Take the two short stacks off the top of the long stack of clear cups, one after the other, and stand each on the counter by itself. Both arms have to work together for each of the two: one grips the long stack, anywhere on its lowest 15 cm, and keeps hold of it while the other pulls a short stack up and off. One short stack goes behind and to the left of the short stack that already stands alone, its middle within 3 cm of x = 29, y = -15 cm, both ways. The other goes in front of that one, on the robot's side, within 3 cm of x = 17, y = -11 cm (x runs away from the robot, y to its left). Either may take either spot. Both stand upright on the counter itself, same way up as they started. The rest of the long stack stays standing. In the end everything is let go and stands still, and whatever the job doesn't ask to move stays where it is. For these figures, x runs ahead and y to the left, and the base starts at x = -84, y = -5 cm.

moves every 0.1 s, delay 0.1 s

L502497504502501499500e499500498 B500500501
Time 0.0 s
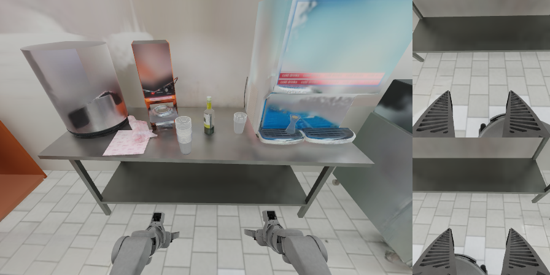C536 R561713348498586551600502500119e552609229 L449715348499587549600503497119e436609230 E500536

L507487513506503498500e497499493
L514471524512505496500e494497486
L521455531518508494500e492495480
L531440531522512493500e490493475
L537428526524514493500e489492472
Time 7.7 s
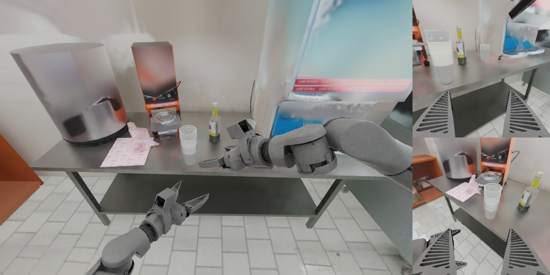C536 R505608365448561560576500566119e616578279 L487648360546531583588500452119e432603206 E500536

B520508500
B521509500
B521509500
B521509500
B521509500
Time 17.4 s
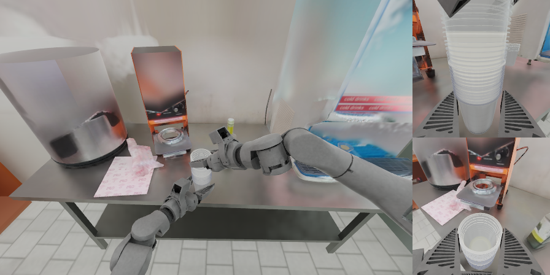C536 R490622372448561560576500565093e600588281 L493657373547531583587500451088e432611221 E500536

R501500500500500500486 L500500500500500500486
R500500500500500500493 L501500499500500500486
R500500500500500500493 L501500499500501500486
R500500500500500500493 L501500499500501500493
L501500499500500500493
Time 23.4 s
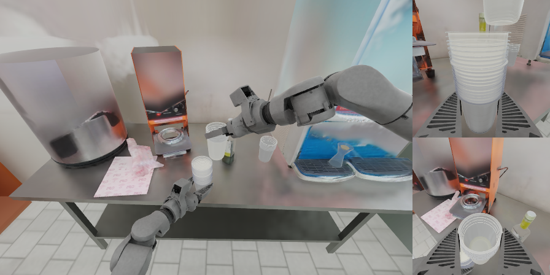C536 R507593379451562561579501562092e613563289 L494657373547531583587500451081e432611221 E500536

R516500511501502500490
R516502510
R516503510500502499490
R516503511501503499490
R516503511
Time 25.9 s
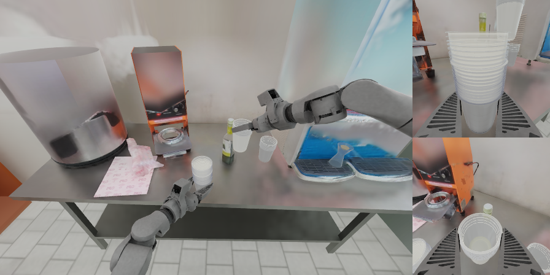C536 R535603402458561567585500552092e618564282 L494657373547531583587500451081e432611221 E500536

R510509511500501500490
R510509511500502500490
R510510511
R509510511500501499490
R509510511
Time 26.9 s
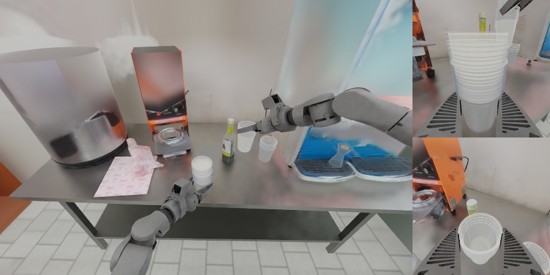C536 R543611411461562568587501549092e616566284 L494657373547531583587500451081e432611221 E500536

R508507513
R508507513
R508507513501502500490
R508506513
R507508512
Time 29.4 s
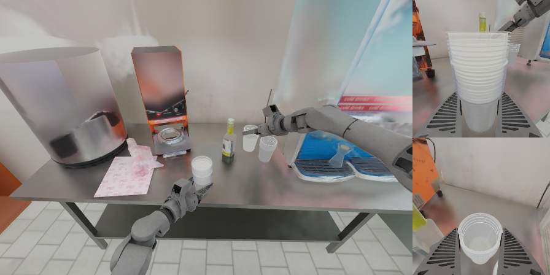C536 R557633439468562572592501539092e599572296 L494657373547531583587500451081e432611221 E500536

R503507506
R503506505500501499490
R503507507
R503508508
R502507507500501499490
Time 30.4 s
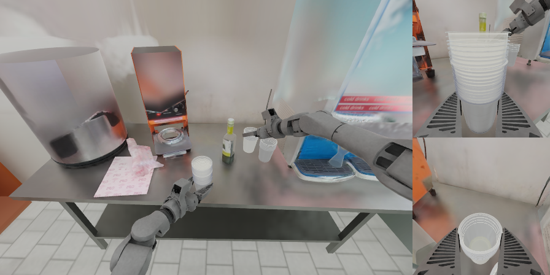C536 R558640443470562573593501537092e593574299 L494657373547531583587500451081e432611221 E500536

R501505504
R502506502
R503508501
R502507501
R501505500
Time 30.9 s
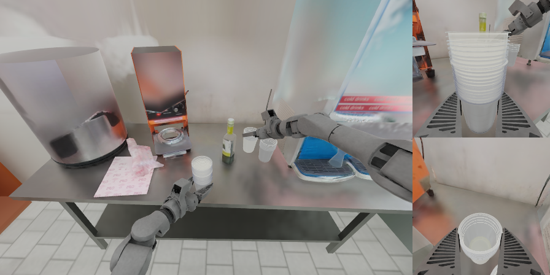C536 R559641445471561573593500537092e591574299 L494657373547531583587500451081e432611221 E500536

R501504500
R501504500
R501505500
R501506500
R501506500499501499490
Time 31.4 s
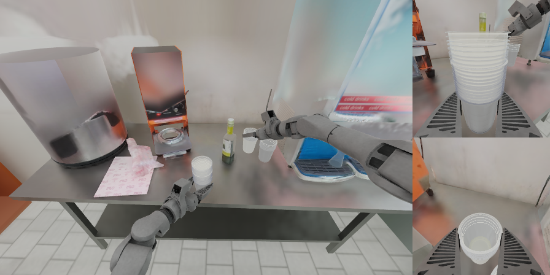C536 R559642445471561574593500536092e590574300 L494657373547531583587500451081e432611221 E500536

R501506500
R501506500
R502506499
R501505499
R501505500
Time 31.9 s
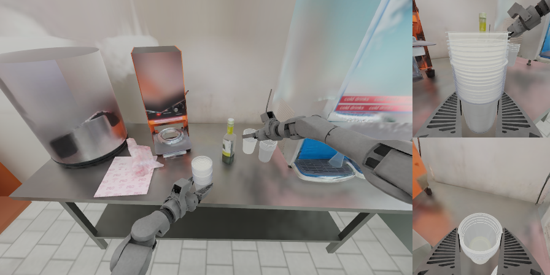C536 R559644445472562573593501536092e589575300 L494657373547531583587500451081e432611221 E500536

R501505500
R501504500
R501503500
R502502500
R501502500
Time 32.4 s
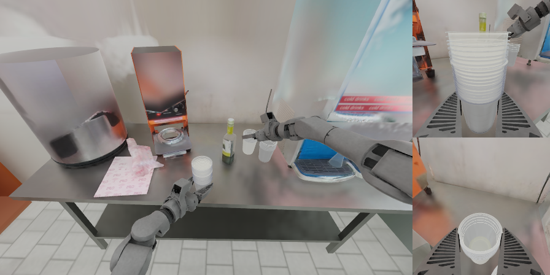C536 R559645445472562573593501536092e588575300 L494657373547531583587500451081e432611221 E500536

R501502500
hold
R502501500
R502502500
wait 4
R501501499500500500515
R501501499500500500515
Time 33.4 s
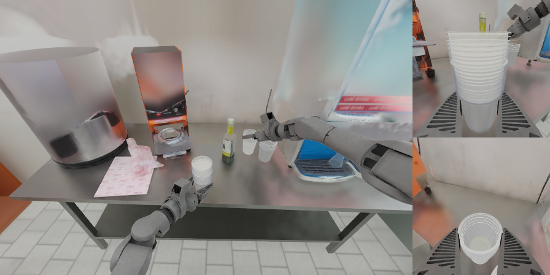C536 R559645445472562573593500536094e588575300 L494657373547531583587500451081e432611221 E500536

R501501500500500500511
hold
hold
hold
hold
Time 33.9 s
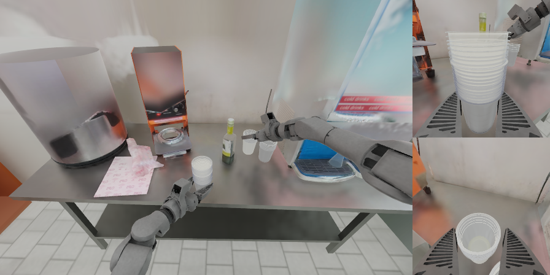C536 R559645445472562573593500536104e589575300 L494657373547531583587500451081e432611221 E500536

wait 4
R501496496
R502491492
R504490490499499500500
R504491489
R503490489
R502491488500500501500
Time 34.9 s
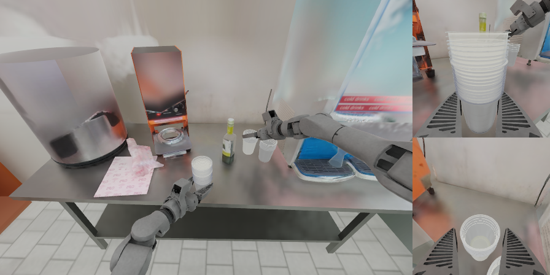C536 R560639442471561573593499537104e595574297 L494657373547531583587500451081e432611221 E500536

R502493487
R502493486499499500500
R501492487
R500492487499499501507
R499493486499499501507
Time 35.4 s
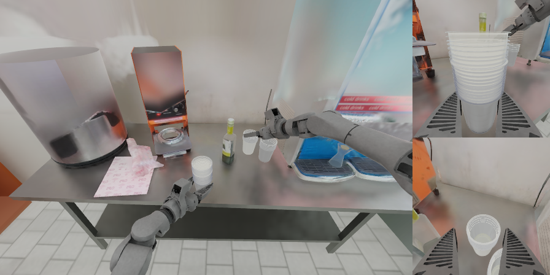C536 R559635436469561573592499540106e602573293 L494657373547531583587500451081e432611221 E500536

R499494486499499500505
R498494487499499500505
R498494487499500500505
R498494486
R496494485499499500505
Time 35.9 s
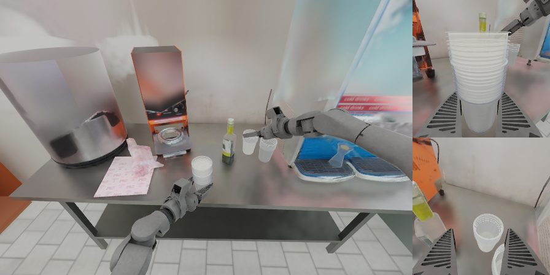C536 R558630431468561573591499541113e607572289 L494657373547531583587500451081e432611221 E500536

R496495485499498500505
R497495486
R496495486
R495495486499499501500
R495496486
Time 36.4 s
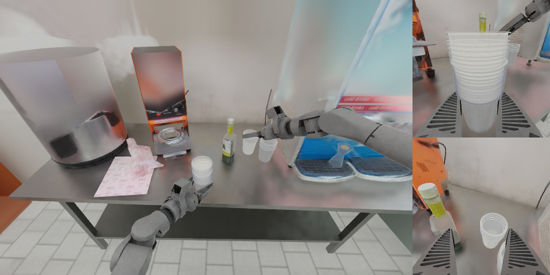C536 R555627424466561572590499543116e611571285 L494657373547531583587500451081e432611221 E500536

R495496486
R494496486499499500500
R494496486
R495496486499499500500
R494496486
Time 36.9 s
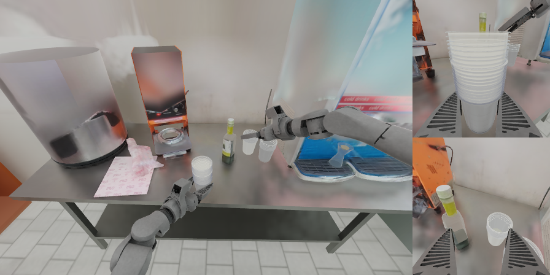C536 R552624419465561571590500545116e614570282 L494657373547531583587500451081e432611221 E500536

R494496486499499500500
R493497486
R493497486499499500500
R493497486
R493497486499499500500
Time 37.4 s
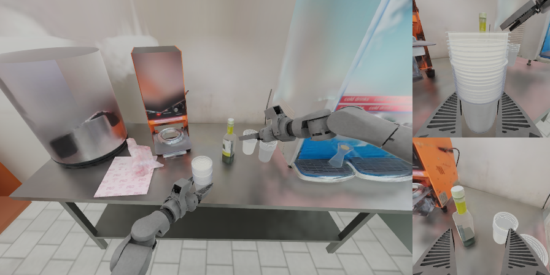C536 R548621413464561571589500546116e617569280 L494657373547531583587500451081e432611221 E500536

R492497486
R493497486499499500500
R492498486499498500500
R492498487
R492497487
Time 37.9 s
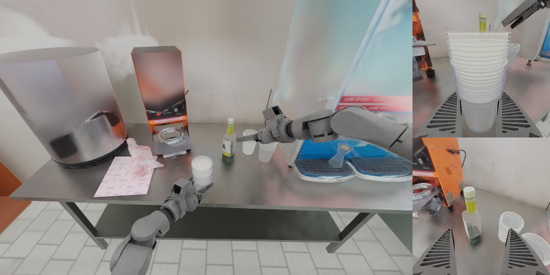C536 R544619407462561570588500548116e619568278 L494657373547531583587500451081e432611221 E500536

R492497486499499499500
R492498486
R492498487499499500500
R491498487
R491498487499498500500
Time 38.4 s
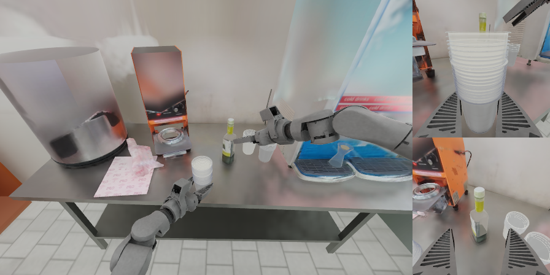C536 R539617402461561569587500549116e620568276 L494657373547531583587500451081e432611221 E500536

R491498487
R491498487
R490498487
R490499487499498500500
R490499487
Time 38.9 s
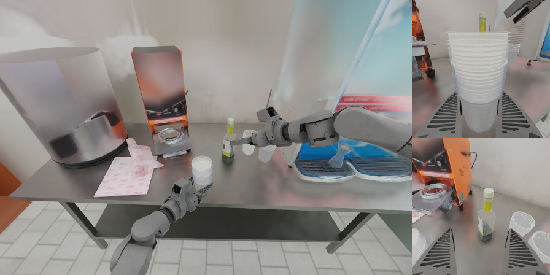C536 R534616397459561568586500551116e620567275 L494657373547531583587500451081e432611221 E500536

R491499487e498505498
R490499487499499500500e498506498
R488504483498498500500
R488501485
R489499487499498499500
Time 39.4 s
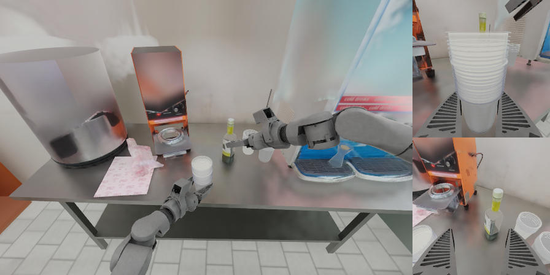C536 R530614391458561568585500552116e620569275 L494657373547531583587500451081e432611221 E500536

R489500487
R488499488
R488498488499498500500
R488499488
R488499488
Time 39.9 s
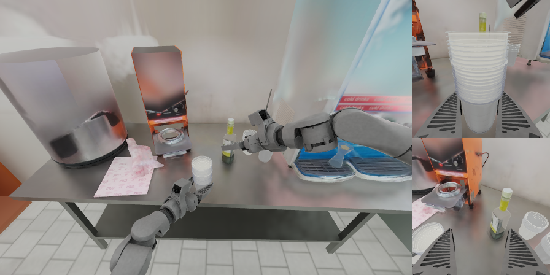C536 R524614386457562566584500554116e620569275 L494657373547531583587500451081e432611221 E500536

R487498488500498500500
R487499488
R488500489e496508501
R487501488499498500500e495508501
R486504486
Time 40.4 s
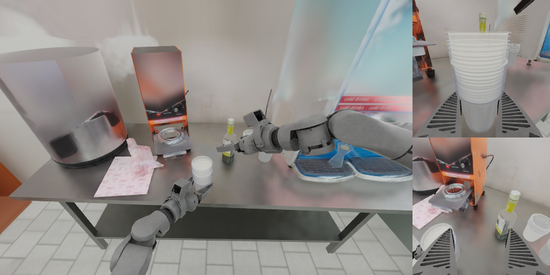C536 R518613382456561566583500556116e618571276 L494657373547531583587500451081e432611221 E500536

R487503487
R486501488
R486503487499498500500
R486504487499497500500
R487504488
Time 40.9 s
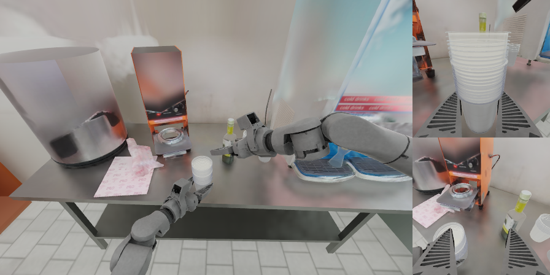C536 R512612378454561565582500558116e616574277 L494657373547531583587500451081e432611221 E500536

R487504489
R486505488499498500500
R485506488
R486506489499498499500
R486506490
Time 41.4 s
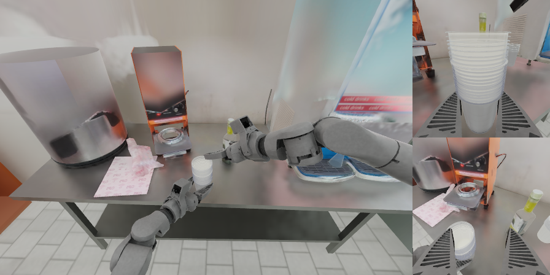C536 R506614374453561564581500559116e614576278 L494657373547531583587500451081e432611221 E500536

R486505491499498499500
R486505492
R487506493500498500500
R487506494
R488509495500498500500
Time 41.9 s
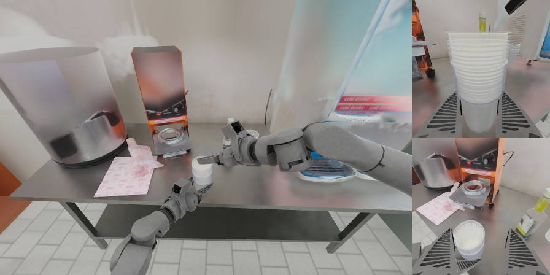C536 R500617371452561563579500561116e610580279 L494657373547531583587500451081e432611221 E500536

R488509496
R489510497
R490510499500499500500
R492511500
R493511499499499500500
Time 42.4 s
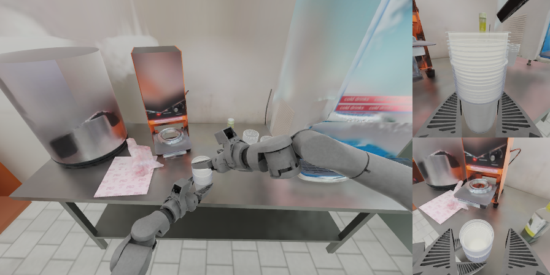C536 R494621370451561562578499562116e607583280 L494657373547531583587500451081e432611221 E500536

R494509499
R496508501
R497508501500499500500
R497508501
R498508500
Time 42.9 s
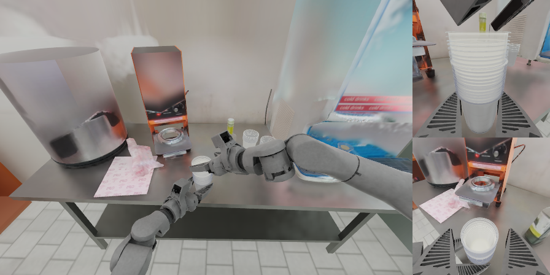C536 R492625370450561561577500564116e605584280 L494657373547531583587500451081e432611221 E500536

R497507500
R497506500
R498504500500499500500
R499504500
R501505501
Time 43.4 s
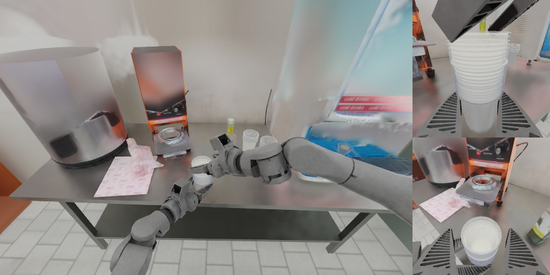C536 R491627371449561561577500564116e604585279 L494657373547531583587500451081e432611221 E500536

R501506501
R500505501
R500504501
R499504500
R499504500
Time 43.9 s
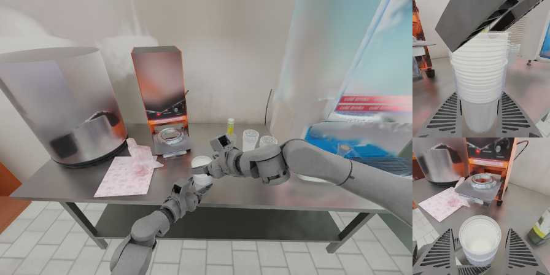C536 R491629371449561561577500564116e604586279 L494657373547531583587500451081e432611221 E500536

R499504500
R500504500499499500500
R500504500
R501503501
R501503502
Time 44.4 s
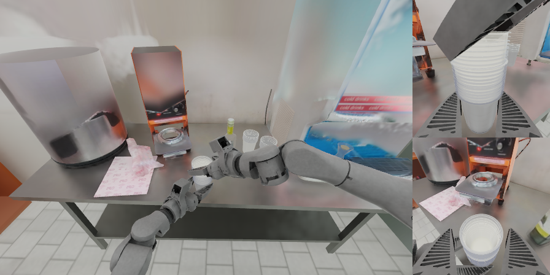C536 R491631371449562560576500565116e604586279 L494657373547531583587500451081e432611221 E500536

R500503501
hold
R500501501
R500502501
hold
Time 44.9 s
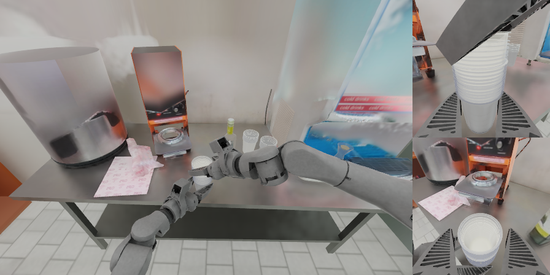C536 R491632372449562560576500565116e604586279 L494657373547531583587500451081e432611221 E500536

hold
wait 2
R500501500500500500493
R500500500500500500493
R500500500500500500486
R500500500500500500486
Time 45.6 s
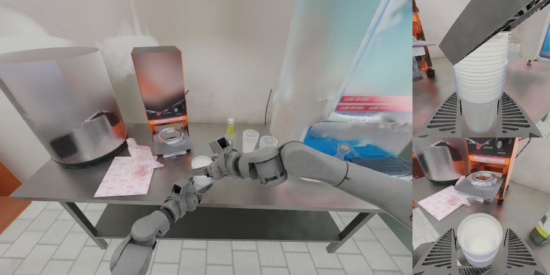C536 R490632372449562560576500565104e603586279 L494657373547531583587500451081e432611221 E500536

R500500500500500500486
R500500500500500500486
R500500500500500500486
R500500500500500500486
R500500500500500500493
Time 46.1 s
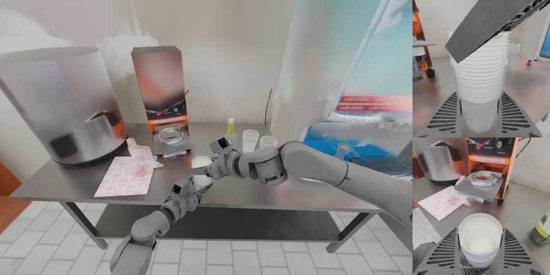C536 R490632372449562560576500565093e603586279 L494657373547531583587500451081e432611221 E500536

R500500500500500500493
R500498500500500500493
R500495500
R500489500
R500484500
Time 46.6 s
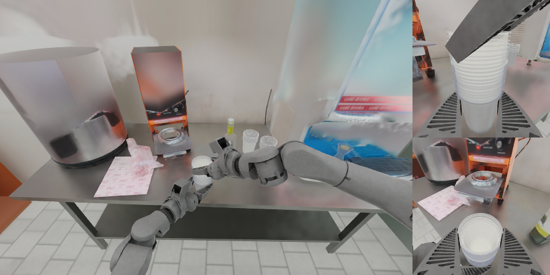C536 R490631372449562560576501565093e603586280 L494657373547531583587500451081e432611221 E500536

R500482500
R501483500
R501483500
R501483500
R501483501
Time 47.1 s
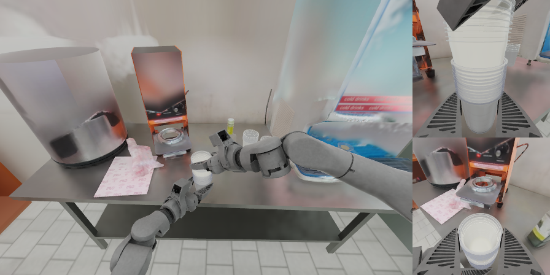C536 R490623372449562560576501565093e603584282 L494657373547531583587500451081e432611221 E500536

R501483501
R500482500
R500482500
R500482500
R500483500
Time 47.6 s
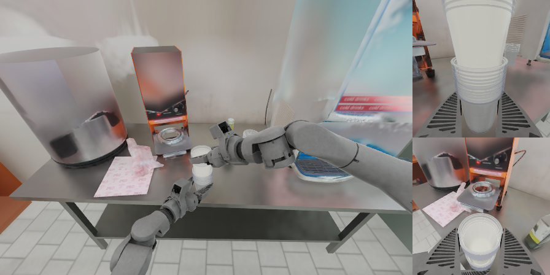C536 R491615372449562560576501564093e603581286 L494657373547531583587500451081e432611221 E500536

R500483500
R500482499
R499482499
R499482500
R500482500
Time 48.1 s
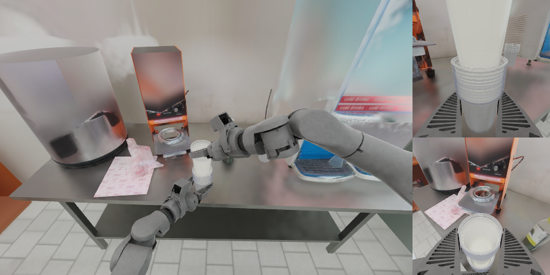C536 R491608372449562560576501564093e603578288 L494657373547531583587500451081e432611221 E500536

R500482500
R500487500
R500491500
R500495499
R500497499e504494502
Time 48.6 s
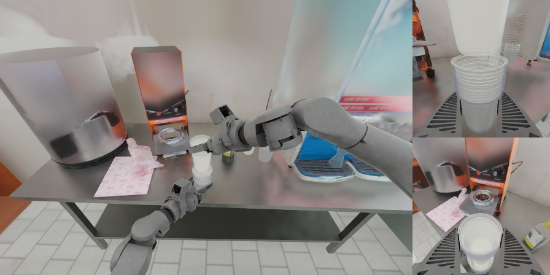C536 R491604372449562560576501564093e603576290 L494657373547531583587500451081e432611221 E500536

R500498499e504494501
R500496499
R499497499
R499498499
R499498499
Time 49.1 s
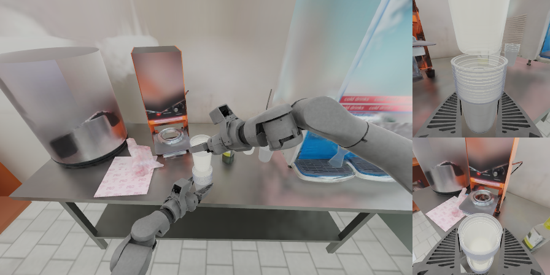C536 R491604372449562560576500565093e604575291 L494657373547531583587500451081e432611221 E500536

R499498499
R500498499
R500498499
R499498499
R499498499
R499498499
R499498499
R499498499
R504496501
R510495504
R513494508
R515496508
R516497508500501499490
R517497509
